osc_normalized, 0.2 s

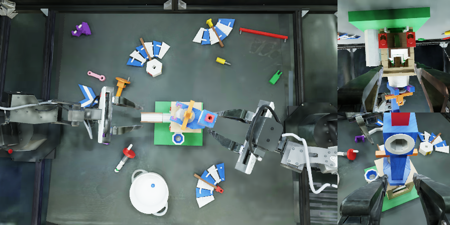R 22 -102 214, 31 81 -49, 93 -36 1, 33. L 42 92 102, -1 -87 -49, 100 -2 1, 43. Camera 2 -4 694, 9 2 -100, 1 -100 -2

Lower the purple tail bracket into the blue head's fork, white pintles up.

[-0.001, -0.006, 0.009, 0.000, 0.000, 0.000, -0.14, 0.000, 0.000, 0.000, 0.000, 0.000, 0.000, -0.45]
